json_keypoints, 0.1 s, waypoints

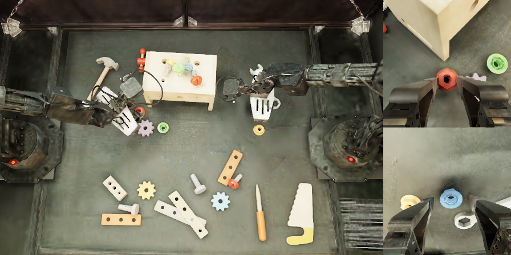R 132 -220 18, 0 0 -100, 99 -11 0, 55. L 111 149 42, 35 -43 -83, -78 -63 0, 26. Camera -221 -16 932, 30 0 -95, 0 -100 0
{"right": {"points": [131.5, -220.0, 138.0, 94.9, -216.2, 17.8, 169.1, -224.2, 18.1]}, "left": {"points": [68.2, 200.3, 141.7, 92.8, 134.1, 42.0, 128.5, 163.0, 42.2]}}

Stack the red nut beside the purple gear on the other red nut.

{"right": {"points": [131.4, -219.9, 138.7, 95.0, -216.1, 18.4, 169.2, -224.1, 18.9]}, "left": {"points": [68.8, 200.8, 137.3, 103.1, 144.5, 36.5, 118.5, 157.2, 36.7]}}
